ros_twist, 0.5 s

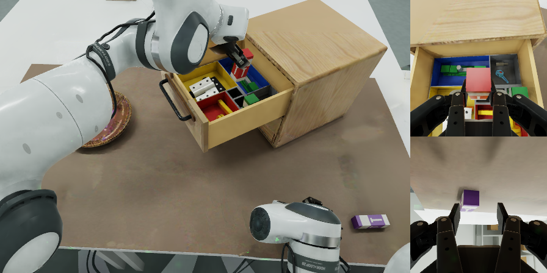R 272 -365 61, 25 -75 -62, 95 32 -1, 50. L 616 -76 360, 39 -48 -79, -86 -50 -12, 33. Camera -2 -3 862, 57 3 -82, 5 -100 0

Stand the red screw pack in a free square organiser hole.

right_twist: {linear: {x: 0.008, y: -0.059, z: -0.024}, angular: {x: -0.11, y: -0.04, z: -0.22}}
right_gripper: {position: 0.049}
left_twist: {linear: {x: 0.000, y: 0.003, z: -0.044}, angular: {x: 0.00, y: 0.00, z: 0.00}}
left_gripper: {position: 0.021}
